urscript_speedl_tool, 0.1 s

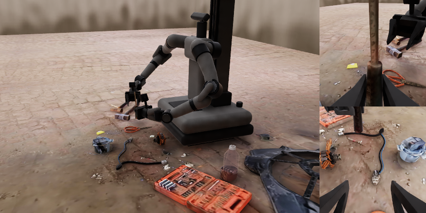R -176 679 1906, 4 40 -92, -100 0 -4, 55. L -136 653 1734, -59 11 80, 80 -1 60, 20. Camera 882, 0 34 94, 100 0 0

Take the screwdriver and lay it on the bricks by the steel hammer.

speedl(in_tool([0.050, -0.042, 0.174, 0.15, 0.70, 0.02]), a=5) # right
rq_move(96) # right
speedl(in_tool([0.008, -0.002, 0.039, 0.01, 0.11, -0.01]), a=5) # left
rq_move(255) # left
